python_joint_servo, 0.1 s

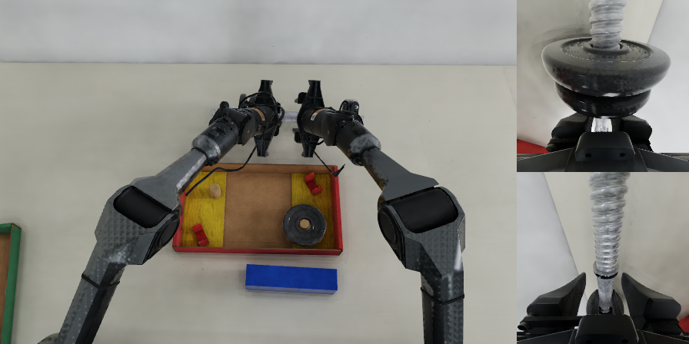R joints 19 132 -95 13 17 96, 551 -97 55, 59 27 -76, -80 5 -60, 60. L joints -32 146 -119 -8 25 -105, 551 -42 51, 56 -40 -73, 79 -3 62, 24. Camera 11 0 909, 42 0 -91, 2 -100 1
right.servo_j([0.338, 2.305, -1.659, 0.227, 0.291, 1.679])
right.gripper.move(0.060)
left.servo_j([-0.553, 2.540, -2.072, -0.139, 0.433, -1.830])
left.gripper.move(0.024)

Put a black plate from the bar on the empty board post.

right.servo_j([0.352, 2.304, -1.654, 0.192, 0.282, 1.708])
right.gripper.move(0.018)
left.servo_j([-0.552, 2.540, -2.072, -0.139, 0.431, -1.832])
left.gripper.move(0.000)
